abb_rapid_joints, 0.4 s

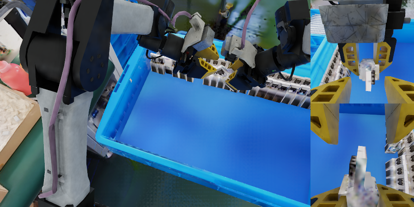R joints 15 135 92 -35 -43 -70, 427 -2 191, -1 70 -71, 100 0 -1, 25. L joints -4 133 87 -33 66 77, 426 47 234, 1 -92 -40, -100 -2 2, 37. Camera 56 14 745, 40 25 -88, 28 -95 -14
T_ROB_R: MoveAbsJ [14.5,134.7,92.2,-34.5,-43.3,-70.0], vmax, fine, tool0;
T_ROB_R: g_MoveTo 24.9;
T_ROB_L: MoveAbsJ [-4.4,132.7,86.7,-33.1,66.3,76.8], vmax, fine, tool0;
T_ROB_L: g_MoveTo 37.1;

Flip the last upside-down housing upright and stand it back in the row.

T_ROB_R: MoveAbsJ [14.5,134.7,92.2,-34.5,-43.3,-69.9], vmax, fine, tool0;
T_ROB_R: g_MoveTo 0.0;
T_ROB_L: MoveAbsJ [-6.7,132.7,83.0,-24.5,65.5,71.7], vmax, fine, tool0;
T_ROB_L: g_MoveTo 37.2;
